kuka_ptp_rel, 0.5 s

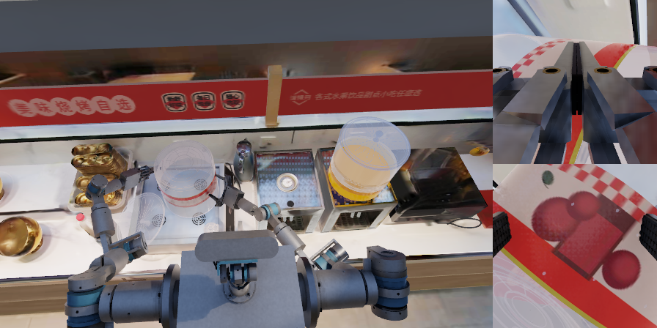R joints 126 -99 -123 -48 37 22 108, 611 116 324, 69 59 -43, -69 35 -63, 93. L joints -119 -85 70 -64 -48 66 -17, 712 392 342, 67 -54 -52, 36 -38 85, 0. Camera -159 -5 1613, 56 -3 -82, -6 -100 0

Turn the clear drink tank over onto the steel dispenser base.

R: PTP_REL {A1 -0.08, A2 0.99, A3 4.36, A4 -13.02, A5 -7.92, A6 13.63, A7 5.79}
L: PTP_REL {A1 -0.87, A2 0.22, A3 -0.60, A4 -6.37, A5 -1.14, A6 6.11, A7 -4.71}
